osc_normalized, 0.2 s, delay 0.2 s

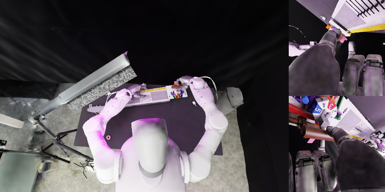R 613 -242 132, -4 25 -97, -99 -13 1, 17, tips -42 -82 196, -42 -109 197, -26 -79 97, -5 -80 91, 14 -85 82. L 555 32 114, -7 -70 -71, 99 -12 2, 31, tips -43 82 193, -43 122 194, -22 83 95, -3 85 90, 15 90 78. Camera 7 29 1301, 40 1 -91, 1 -100 -1

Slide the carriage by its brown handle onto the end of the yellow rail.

[0.000, 0.014, -0.012, 0.000, 0.000, 0.000, 1.00, 0.000, 0.000, 0.000, 0.000, 0.000, 0.000, 0.000, 0.000, 0.000, 0.000, 0.000, 0.000, 0.000, 0.000, 0.000, 0.000, 0.000, 0.000, 0.000, 0.000, 0.000, 0.32, 0.000, 0.000, 0.000, 0.000, 0.000, 0.000, 0.000, 0.000, 0.000, 0.000, 0.000, 0.000, 0.000, 0.000, 0.000]
